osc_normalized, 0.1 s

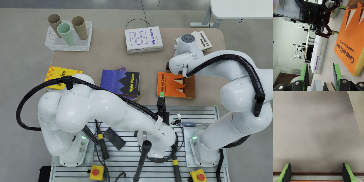R 421 -244 6, 0 0 -100, -9 -100 0, 87. L 208 -133 112, 98 -17 -11, -15 -26 -95, 45. Camera -215 16 1171, 40 0 -92, 0 -100 0

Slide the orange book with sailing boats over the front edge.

[-0.068, -0.009, 0.000, -0.001, 0.003, -0.044, -1.00, -0.070, -0.039, -0.009, 0.047, -0.069, -0.038, -0.04]
